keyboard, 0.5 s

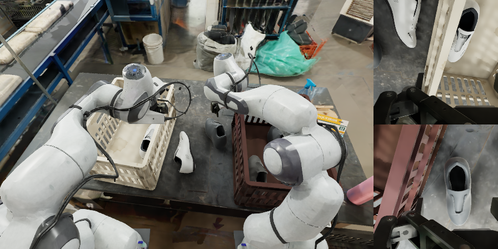R 188 812 696, 16 99 -5, -96 14 -25, 88. L -174 695 591, -2 95 30, -100 -2 0, 88. Camera 1112, -2 79 61, 100 2 0

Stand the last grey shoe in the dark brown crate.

R> a18 f47 w16 k2 q1 l1
